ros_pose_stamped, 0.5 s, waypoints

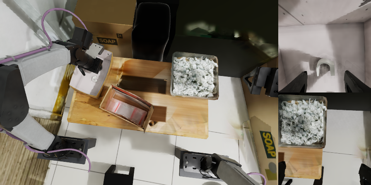R 281 -351 311, 45 2 -89, 3 -100 -1, 90. L 389 235 36, 23 -8 -97, -29 -96 1, 46. Camera 102 -14 701, 26 3 -97, 11 -99 0
right_pose: {position: {x: 0.2814, y: -0.3514, z: 0.3108}, orientation: {x: -0.972, y: -0.012, z: -0.233, w: 0.007}}
right_gripper: {position: 0.0896}
left_pose: {position: {x: 0.3885, y: 0.2346, z: 0.0358}, orientation: {x: 0.982, y: -0.145, z: 0.121, w: 0.024}}
left_gripper: {position: 0.0460}

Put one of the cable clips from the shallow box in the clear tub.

left_pose: {position: {x: 0.3906, y: 0.2336, z: 0.0202}, orientation: {x: 0.981, y: -0.149, z: 0.122, w: 0.023}}
left_gripper: {position: 0.0462}
